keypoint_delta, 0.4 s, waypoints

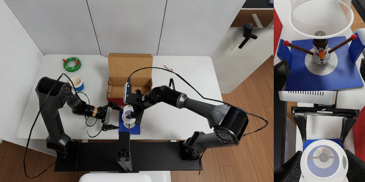R -30 744 294, -58 81 -1, 2 3 100, 54. L -82 865 296, 87 49 -9, -10 0 -100, 96. Camera 933, 1 88 48, 100 -1 0

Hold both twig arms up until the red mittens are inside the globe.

R498503501502502506501501496 L500501504500502506497502497
